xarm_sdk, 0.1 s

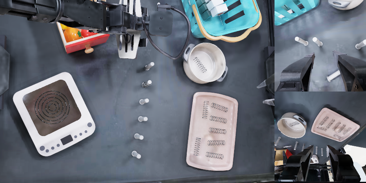R -71 -239 175, -14 45 -88, -96 -29 0, 32. L 103 29 79, 17 -65 -74, -97 2 -24, 34. Camera -120 202 715, 10 -22 -97, -3 -97 22
right.set_servo_cartesian([-71.3, -239.1, 175.4, 179.8, 27.9, -73.1])
right.set_gripper_position(451)
left.set_servo_cartesian([102.8, 29.3, 79.1, -161.8, -39.0, -103.0])
left.set_gripper_position(479)

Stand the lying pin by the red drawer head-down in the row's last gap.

right.set_servo_cartesian([-71.2, -239.1, 175.3, 179.8, 27.9, -73.1])
right.set_gripper_position(453)
left.set_servo_cartesian([99.8, 29.0, 87.3, -158.7, -29.8, -109.1])
left.set_gripper_position(481)
